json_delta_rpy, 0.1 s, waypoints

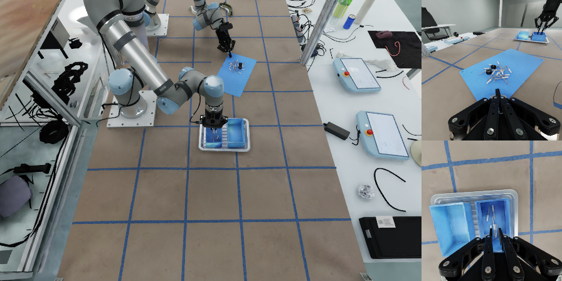R 438 -530 61, 0 0 -100, -100 9 0, 18. L 554 42 16, 36 -75 -56, -90 -43 0, 0. Camera 419 -1112 993, 0 48 -88, 100 -1 0

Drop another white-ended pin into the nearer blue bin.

{"right": {"position": {"x": 0.0, "y": 0.0, "z": 18.0}, "rotation": {"roll": -0.2, "pitch": 0.1, "yaw": 0.3}, "grip": 0.20}, "left": {"position": {"x": -0.2, "y": 0.1, "z": 0.0}, "rotation": {"roll": 0.2, "pitch": 0.4, "yaw": -0.1}}}
